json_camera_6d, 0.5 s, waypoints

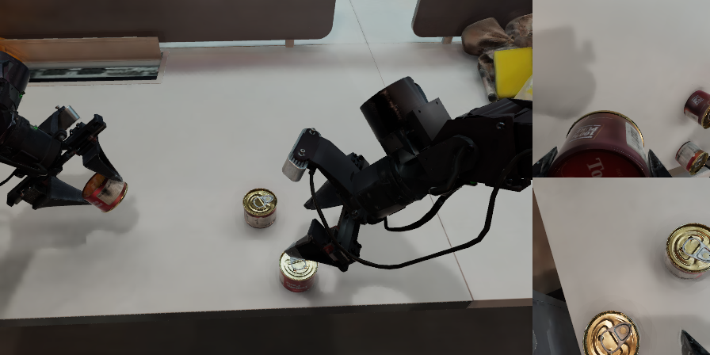R 50 64 526, -66 43 61, 33 -57 76, 87. L -240 16 598, 51 46 72, 78 -60 -17, 52. Camera 533, 0 -68 -73
{"right": {"position": [0.050, 0.064, 0.526], "rotation": [-0.674, -0.701, -0.233, 0.327, -0.565, 0.757], "gripper": 0.087}, "left": {"position": [-0.240, 0.016, 0.598], "rotation": [-0.353, -0.654, 0.669, 0.784, -0.598, -0.170], "gripper": 0.052}}

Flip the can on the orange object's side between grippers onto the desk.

{"right": {"position": [0.054, 0.088, 0.535], "rotation": [-0.814, -0.577, -0.071, 0.359, -0.595, 0.719], "gripper": 0.088}, "left": {"position": [-0.252, 0.029, 0.614], "rotation": [-0.338, -0.722, 0.604, 0.899, -0.438, -0.021], "gripper": 0.038}}
